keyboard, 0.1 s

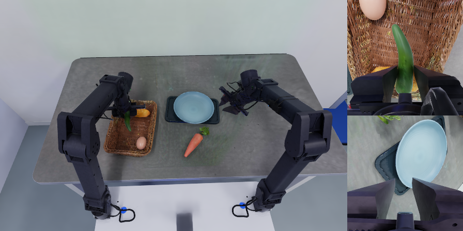R 215 753 563, -48 83 28, -71 -55 43, 26. L -204 774 524, -1 99 13, -100 0 -6, 26. Camera 877, 0 83 56, 100 0 0

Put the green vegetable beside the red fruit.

L> r1 x26
